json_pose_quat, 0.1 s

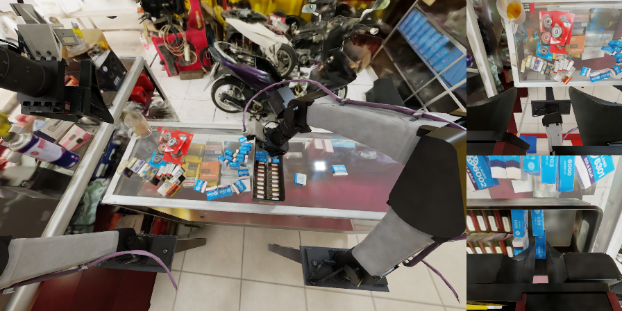R 344 -112 44, 1 36 -93, 100 -4 0, 16. L 274 353 300, 47 -2 -88, -1 -100 1, 87. Camera 53 5 550, 47 5 -88, 6 -100 -2
{"right": {"position": [0.344, -0.112, 0.044], "rotation": [0.126, -0.710, -0.681, -0.129], "gripper": 0.016}, "left": {"position": [0.274, 0.353, 0.300], "rotation": [0.008, 0.970, -0.005, 0.243], "gripper": 0.087}}

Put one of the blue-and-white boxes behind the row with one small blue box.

{"right": {"position": [0.342, -0.112, 0.040], "rotation": [0.127, -0.710, -0.681, -0.123], "gripper": 0.028}}
